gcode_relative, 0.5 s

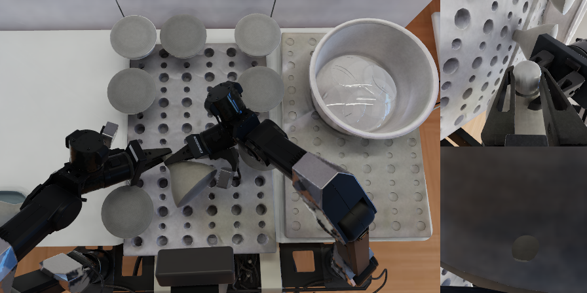R 242 86 151, -36 88 -32, -18 27 95, 33. L 255 106 150, 34 -79 -51, 38 -38 84, 23. Camera 126 -9 868, 20 -1 -98, -2 -100 1

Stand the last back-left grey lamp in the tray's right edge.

T1 G91 G1 X-2.0 Y1.3 Z-0.7 A0.0 B0.0 C0.0 S0.0
T2 G91 G1 X0.0 Y-0.1 Z1.0 A0.1 B0.0 C-0.1 S56.8
